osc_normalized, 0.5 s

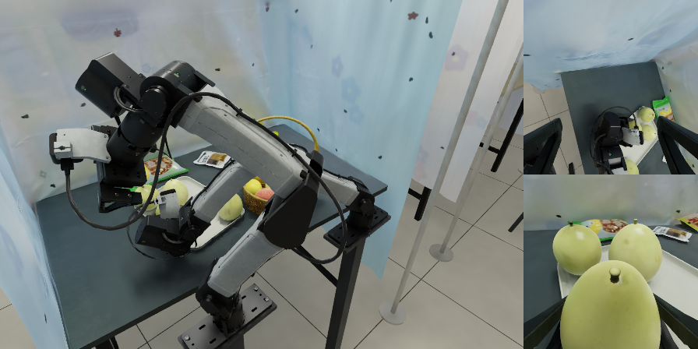R 382 167 42, 93 -31 -21, -31 -95 4, 73. L 167 354 360, 52 40 -76, 85 -32 42, 98. Camera -384 459 719, 62 -53 -58, -65 -76 -1

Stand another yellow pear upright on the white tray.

[0.004, -0.001, 0.034, 0.002, 0.013, 0.005, -1.00, 0.000, 0.000, 0.000, 0.000, 0.000, 0.000, -1.00]
